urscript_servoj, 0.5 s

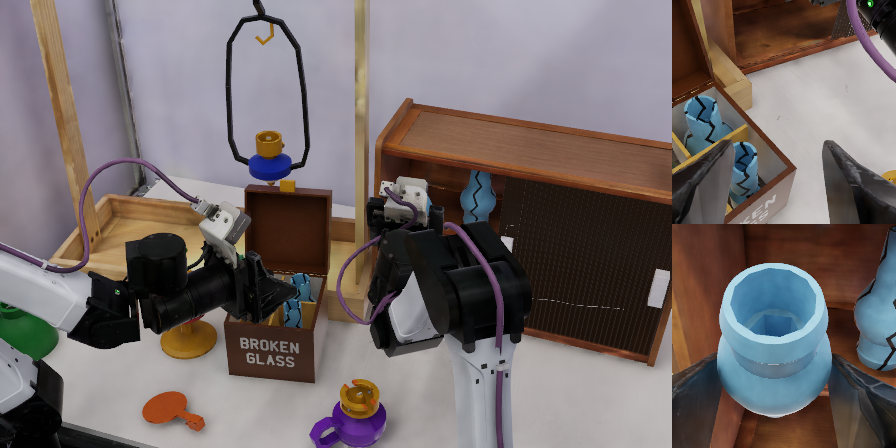R joints 34 109 47 82 30 -11, 457 -100 229, 96 6 28, 6 -100 0, 59. L joints -58 63 24 37 -27 -6, 249 46 214, 85 -52 -5, -51 -85 8, 49. Camera -545 -301 884, 79 26 -55, 31 -95 0
servoj([0.5964, 1.9034, 0.8219, 1.4231, 0.5186, -0.1860]) # right
rq_move(81) # right
servoj([-1.0168, 1.0929, 0.4109, 0.6396, -0.4695, -0.0966]) # left
rq_move(109) # left

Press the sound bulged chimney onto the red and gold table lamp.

servoj([0.6778, 1.6533, 0.8753, 0.8081, 0.6831, 0.1602]) # right
rq_move(124) # right
rq_move(110) # left
